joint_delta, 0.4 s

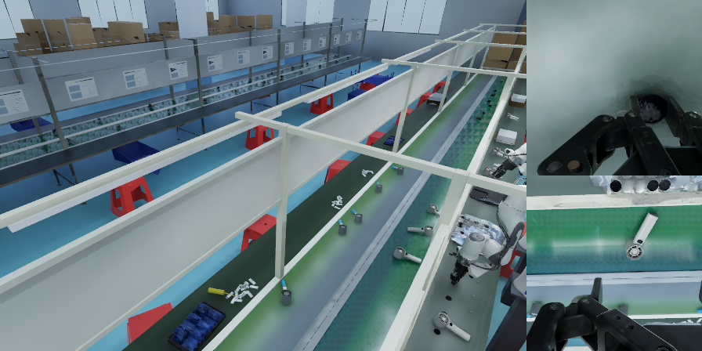R joints -4 -62 -7 -161 -2 125 -8, 345 -273 393, 45 1 -89, 2 100 2, 88. L joints 6 12 21 -156 -27 166 74, 337 431 21, 3 -1 -100, 39 92 0, 29. Camera 415 2119 1449, 54 -68 -49, -78 -62 0

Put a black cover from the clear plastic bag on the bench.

L506499496496497511505490
